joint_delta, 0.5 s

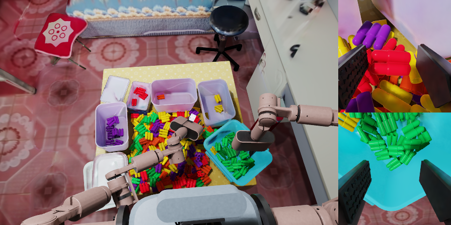R joints -6 58 -8 -104 86 81 79, 312 -300 193, -6 1 -100, -11 -99 0, 53. L joints -114 -114 160 -45 22 41 -55, 552 -113 67, 59 -41 -69, -55 -84 3, 51. Camera 2 53 1297, 44 -2 -90, -8 -100 -1

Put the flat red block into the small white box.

R500500500500500500500499 L487500519523492484476501
